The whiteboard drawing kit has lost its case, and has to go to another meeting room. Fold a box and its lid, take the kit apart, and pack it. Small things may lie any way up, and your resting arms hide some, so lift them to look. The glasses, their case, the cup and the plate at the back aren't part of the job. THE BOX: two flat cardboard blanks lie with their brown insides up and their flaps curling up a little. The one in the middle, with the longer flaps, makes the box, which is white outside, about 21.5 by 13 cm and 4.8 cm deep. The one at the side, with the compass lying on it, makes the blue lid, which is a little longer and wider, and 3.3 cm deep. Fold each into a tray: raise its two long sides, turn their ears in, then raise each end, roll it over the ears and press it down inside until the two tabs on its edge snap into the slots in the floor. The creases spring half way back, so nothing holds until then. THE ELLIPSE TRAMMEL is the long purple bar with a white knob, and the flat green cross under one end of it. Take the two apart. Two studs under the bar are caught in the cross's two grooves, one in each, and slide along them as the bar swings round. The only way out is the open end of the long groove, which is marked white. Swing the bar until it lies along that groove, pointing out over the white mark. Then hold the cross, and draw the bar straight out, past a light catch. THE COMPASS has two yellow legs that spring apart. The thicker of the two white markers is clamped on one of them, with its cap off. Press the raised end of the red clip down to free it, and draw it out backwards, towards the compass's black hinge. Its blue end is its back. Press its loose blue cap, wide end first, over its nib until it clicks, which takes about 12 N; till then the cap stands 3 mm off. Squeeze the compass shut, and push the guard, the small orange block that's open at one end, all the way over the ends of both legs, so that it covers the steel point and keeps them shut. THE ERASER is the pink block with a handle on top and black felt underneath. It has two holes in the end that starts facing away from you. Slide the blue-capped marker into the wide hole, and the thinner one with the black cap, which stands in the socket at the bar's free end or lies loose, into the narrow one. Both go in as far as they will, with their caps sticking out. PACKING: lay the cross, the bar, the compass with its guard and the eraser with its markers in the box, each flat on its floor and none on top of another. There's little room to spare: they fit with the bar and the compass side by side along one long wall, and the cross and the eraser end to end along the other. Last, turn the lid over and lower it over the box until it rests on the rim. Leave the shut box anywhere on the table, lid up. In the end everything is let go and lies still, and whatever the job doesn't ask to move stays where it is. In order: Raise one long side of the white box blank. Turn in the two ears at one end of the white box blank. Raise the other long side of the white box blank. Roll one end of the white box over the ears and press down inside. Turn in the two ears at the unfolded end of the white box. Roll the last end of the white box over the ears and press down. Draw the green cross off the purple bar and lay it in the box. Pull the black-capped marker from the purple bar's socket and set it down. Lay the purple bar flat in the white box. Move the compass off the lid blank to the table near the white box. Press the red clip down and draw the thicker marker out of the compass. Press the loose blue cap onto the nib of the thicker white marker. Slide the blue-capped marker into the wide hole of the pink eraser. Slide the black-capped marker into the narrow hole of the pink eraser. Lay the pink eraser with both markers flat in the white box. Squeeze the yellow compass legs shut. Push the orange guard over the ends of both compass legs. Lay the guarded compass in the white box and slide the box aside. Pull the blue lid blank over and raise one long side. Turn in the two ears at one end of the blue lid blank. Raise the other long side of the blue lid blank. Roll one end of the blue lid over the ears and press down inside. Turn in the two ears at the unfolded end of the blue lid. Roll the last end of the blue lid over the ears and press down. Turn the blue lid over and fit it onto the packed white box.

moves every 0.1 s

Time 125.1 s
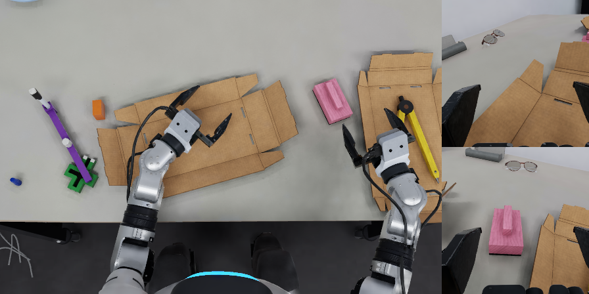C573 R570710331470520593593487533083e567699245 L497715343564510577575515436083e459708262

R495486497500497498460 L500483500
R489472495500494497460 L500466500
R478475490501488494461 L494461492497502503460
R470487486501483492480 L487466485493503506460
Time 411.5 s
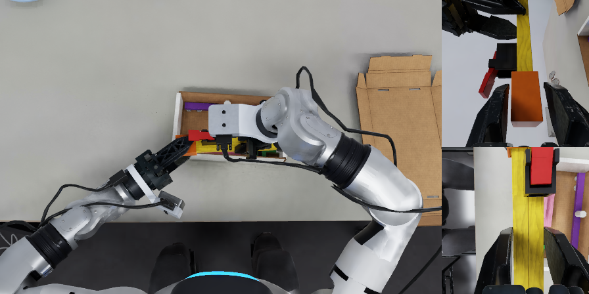C573 R506685309458591499498500600025e555645279 L489685312580498560502600501030e421674252

R503500503 L501499486
R503500503 L501498486
R504500503 L498498484
R504500503 L496498483
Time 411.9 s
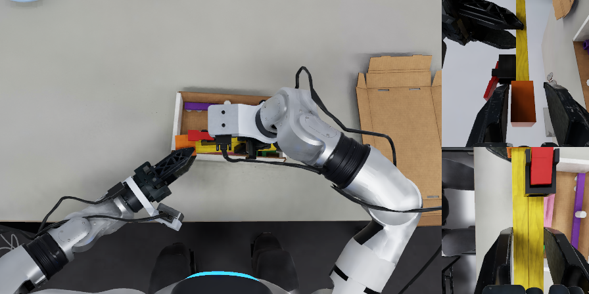C573 R506685309458591499498500600025e555645279 L488685307580499560502600500030e420669249

R504500503 L487498477
R504500503 L480498472
R504500503 L484498479
R512511508 L496499492495501498487
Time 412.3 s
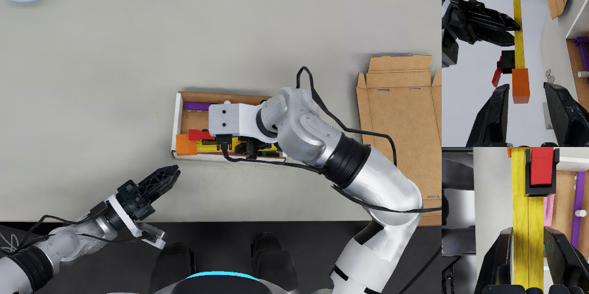C573 R507685309458591499499500600025e555645279 L482685300580499560500600501028e421657245

R520522513500501500490 L502505502488500499487
R519522513 L501509504486499501494
R519523513501499499490 L500510506485498502500
R521526514501498499490 L500512507483498502500
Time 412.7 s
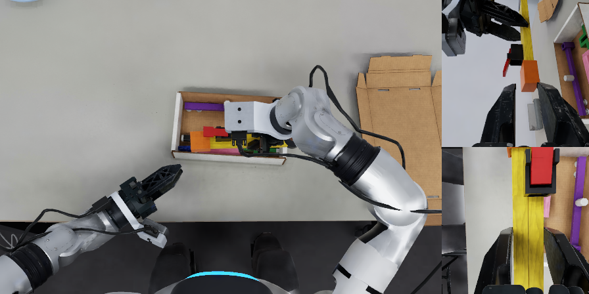C573 R513693313458591499499500600025e558650279 L483688302580510560498599486018e421657245

R519523512 L500509506486498501500
R519523512 L500510505485498501500
R521526513501498499490 L501512506483498502500
R519523511 L501509506486499501500
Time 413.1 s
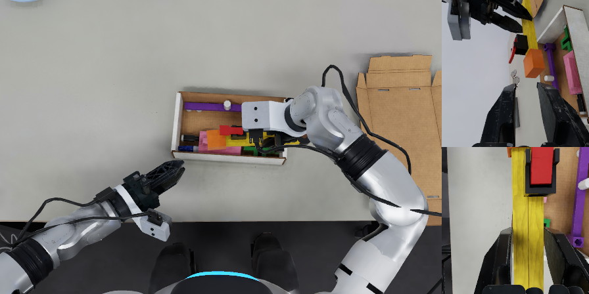C573 R520702317458591499498500600025e560655279 L484691304578522558496595468018e421659246

R520522512 L500510506485499502500
R521526513501498499490 L499512507483498503500
R518523511 L499509506486498502500
R510512506 L498511507484497502500
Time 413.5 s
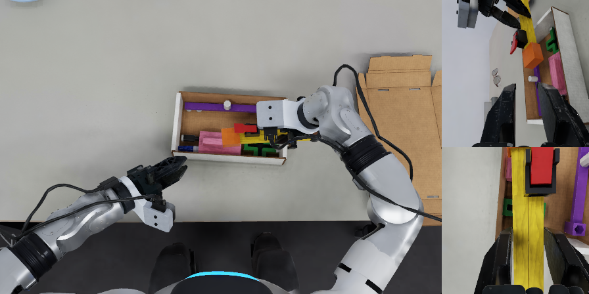C573 R526709321459591500497499600025e561660279 L484694306577535554494588452018e420663248

R504504501 L499513508482497502500
R502503499 L500514509479497502500
R501503499 L498517508477497503500
R501503499 L497518508476497504500
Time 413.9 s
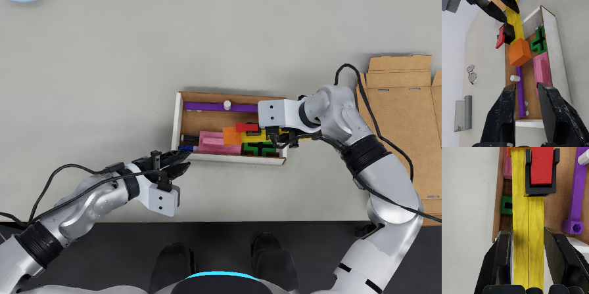C573 R526709321459591500496498600025e561660279 L486698309575548545492574434018e421669253

R501503499 L498519508476497504500
R501503498 L498519508476497504500
R501503498 L497519508476496504500
R501502498 L497518508476496504500
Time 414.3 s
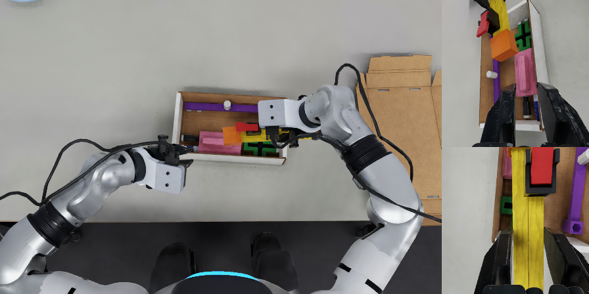C573 R526709321459591500496498600025e561660279 L487703311572562531490554416018e424673261

R501503498 L497517508476496504500
R501503498 L497516508477497504500
R501503498 L497516508477497503500
R501502498 L498516508478497503500
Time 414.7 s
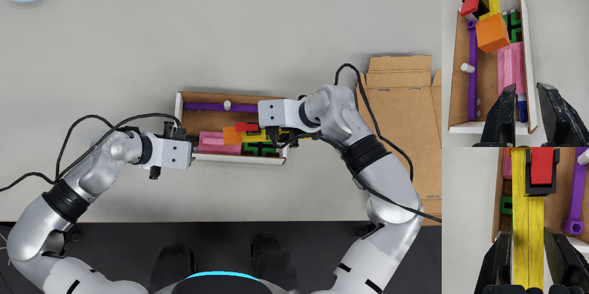C573 R527709321459591500496498600025e561660279 L487708314568572514490528405018e429675269

R501502498 L498514508479496503500
R501502499 L497510506485497503500
R501502499 L497509504490498502500
R501502499 L498508503493498502500
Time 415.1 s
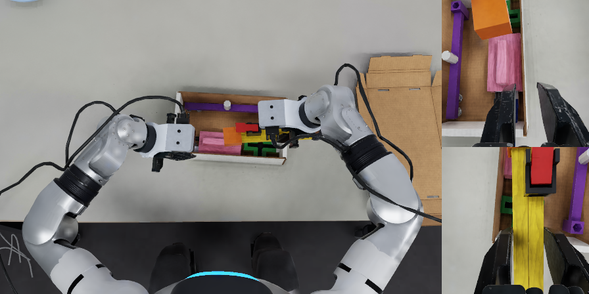C573 R527709321459591500496499600025e561660279 L487712315566575503492511401018e434676274

R501502499 L499507504494499501500
R501502499 L499506504494499501500
R501502499 L499506505494499501500
R501502499 L500505504495500501500
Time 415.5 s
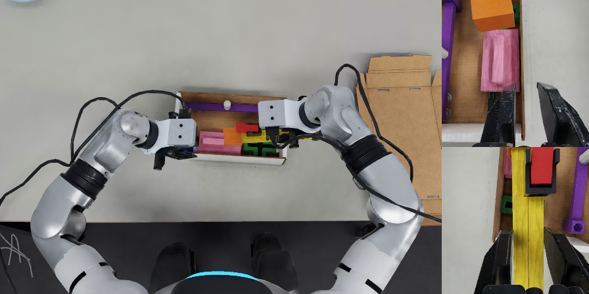C573 R527710321459591500496499600025e561660279 L488715316566575497494502400018e436677276

L499502503
L499500503
L499498502
L500498502
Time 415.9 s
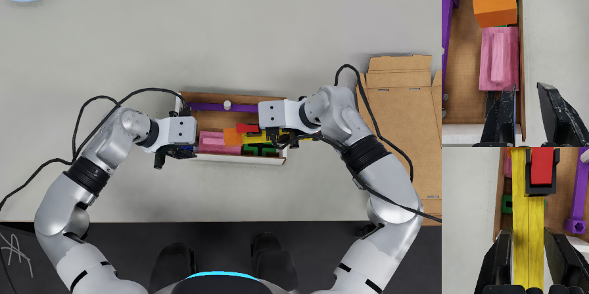C573 R527710321459591499496499600025e561660279 L487716316565576495494499400018e437677277

L500497502
L500497502
L500497502
L500498502
L500498502
L500498501
L500498501
L500498501
L500498502
L500498502
hold
